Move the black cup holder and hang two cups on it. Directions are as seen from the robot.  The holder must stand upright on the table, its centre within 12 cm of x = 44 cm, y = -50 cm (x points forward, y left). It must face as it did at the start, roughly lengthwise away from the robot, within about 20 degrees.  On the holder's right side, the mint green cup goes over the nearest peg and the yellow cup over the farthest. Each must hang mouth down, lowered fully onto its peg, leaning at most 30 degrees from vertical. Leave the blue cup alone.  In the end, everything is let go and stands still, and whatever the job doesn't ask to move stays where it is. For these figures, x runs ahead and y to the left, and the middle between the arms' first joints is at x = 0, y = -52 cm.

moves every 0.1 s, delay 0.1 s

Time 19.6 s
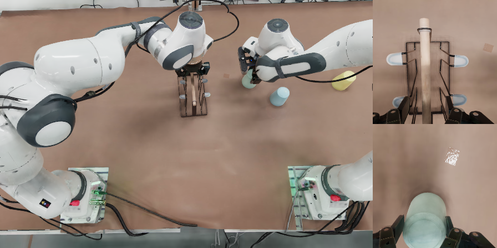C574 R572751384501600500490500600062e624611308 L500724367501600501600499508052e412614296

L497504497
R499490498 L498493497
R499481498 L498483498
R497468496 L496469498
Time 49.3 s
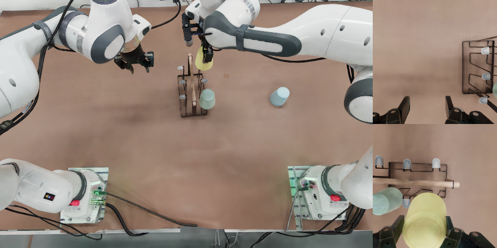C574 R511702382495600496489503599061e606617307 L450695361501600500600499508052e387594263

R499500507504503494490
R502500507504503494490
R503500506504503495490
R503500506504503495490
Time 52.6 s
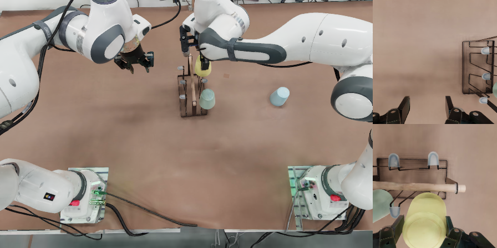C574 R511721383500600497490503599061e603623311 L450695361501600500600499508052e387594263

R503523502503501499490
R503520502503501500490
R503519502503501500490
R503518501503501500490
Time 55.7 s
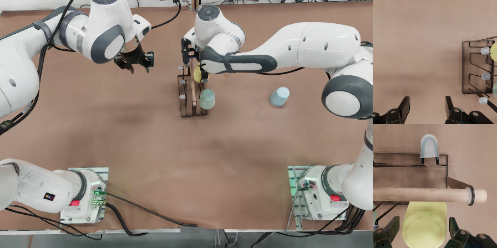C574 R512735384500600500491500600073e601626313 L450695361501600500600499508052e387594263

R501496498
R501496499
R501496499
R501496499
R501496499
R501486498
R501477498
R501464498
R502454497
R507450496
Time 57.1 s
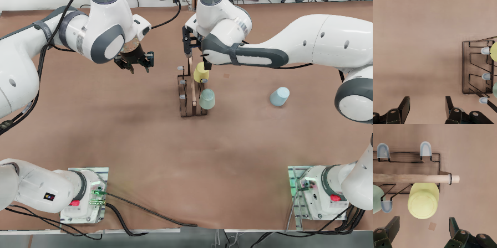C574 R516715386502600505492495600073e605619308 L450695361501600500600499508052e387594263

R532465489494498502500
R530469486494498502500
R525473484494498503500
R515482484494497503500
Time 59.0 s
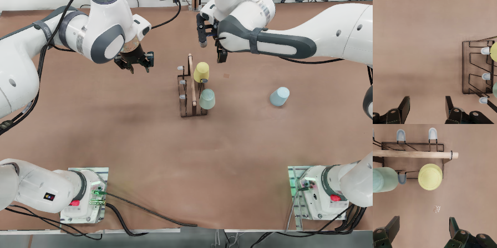C574 R527703384500600500491500600073e613610303 L450695361501600500600499508052e387594263

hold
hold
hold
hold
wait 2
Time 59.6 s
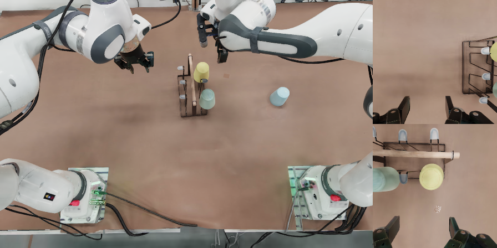C574 R527703384500600500490500600073e613610303 L450695361501600500600499508052e387594263

hold
hold
hold
hold
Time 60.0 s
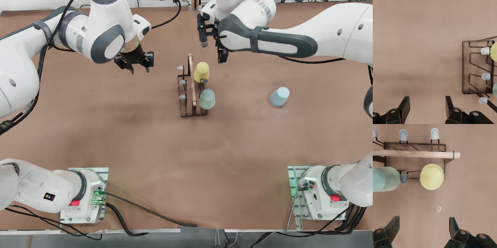C574 R527703383500600499490501600073e613610303 L450695361501600500600499508052e387594263

hold
hold
hold
hold
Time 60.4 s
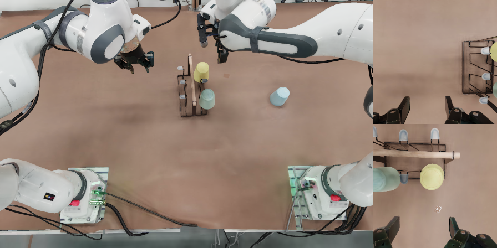C574 R527703383500600499490501600073e613610303 L450695361501600500600499508052e387594263

done
